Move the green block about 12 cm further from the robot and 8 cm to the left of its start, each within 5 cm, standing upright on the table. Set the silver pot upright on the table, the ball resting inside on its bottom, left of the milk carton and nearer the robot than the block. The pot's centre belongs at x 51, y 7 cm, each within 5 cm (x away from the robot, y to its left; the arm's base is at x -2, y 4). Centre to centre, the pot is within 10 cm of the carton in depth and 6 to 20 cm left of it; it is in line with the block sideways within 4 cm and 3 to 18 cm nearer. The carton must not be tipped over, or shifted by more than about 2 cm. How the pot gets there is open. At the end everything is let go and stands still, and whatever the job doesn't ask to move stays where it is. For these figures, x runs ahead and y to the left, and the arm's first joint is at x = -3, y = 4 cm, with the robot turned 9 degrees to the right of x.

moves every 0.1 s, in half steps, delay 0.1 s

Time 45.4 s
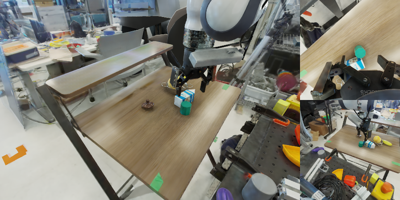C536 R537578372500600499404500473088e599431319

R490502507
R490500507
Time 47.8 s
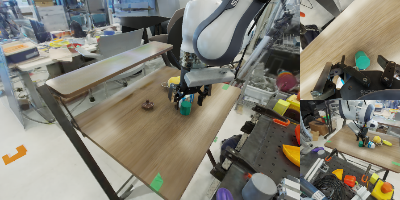C536 R536593371502600497403501475088e592440323

R491510514505494504460
R492506511505494504460
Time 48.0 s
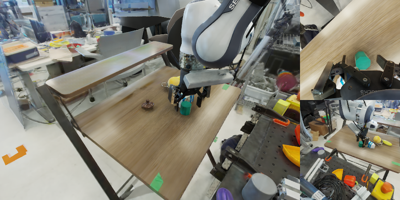C536 R536594371502600497403501475079e591441324

R494506510505494504460
R496506509505494504460
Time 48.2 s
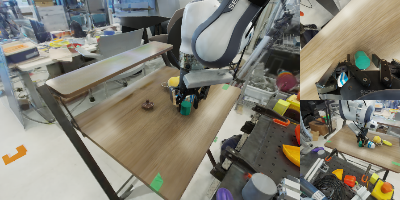C536 R536594372502600498403501475059e591441324

R496506509505494504460
R498506508504494503460
